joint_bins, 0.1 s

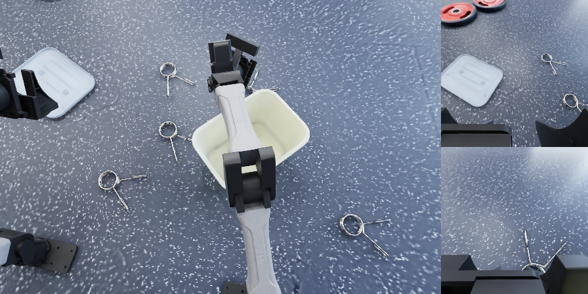R joints 21 151 138 -29 30 27, 630 -135 57, 78 -23 -59, -31 -95 -3, 44. L joints 1 73 72 -42 0 -1, 338 307 229, 73 1 -68, 2 -100 1, 74. Camera 129 -183 717, 36 8 -93, 20 -98 -1

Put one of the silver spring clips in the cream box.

128 127 127 129 128 128 156 128 128 128 128 128 128 255
